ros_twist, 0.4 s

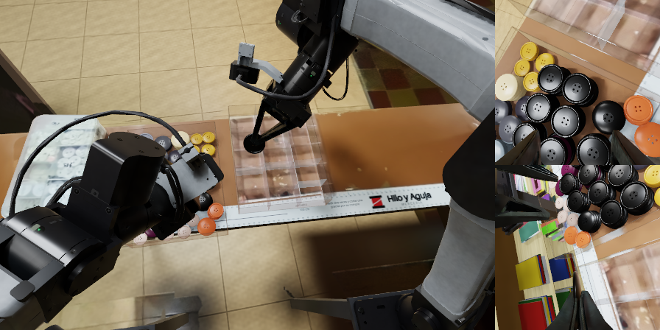R 300 -27 157, -38 59 -71, 76 -24 -60, 4. L 245 100 106, 52 -38 -77, -81 -51 -29, 47. Camera 68 40 558, 41 -10 -91, -12 -99 5

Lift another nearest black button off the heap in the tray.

right_twist: {linear: {x: 0.030, y: -0.073, z: -0.082}, angular: {x: -0.45, y: -0.51, z: 0.58}}
right_gripper: {position: 0.000}
left_twist: {linear: {x: -0.009, y: 0.040, z: -0.101}, angular: {x: 0.62, y: 0.74, z: -0.21}}
left_gripper: {position: 0.047}
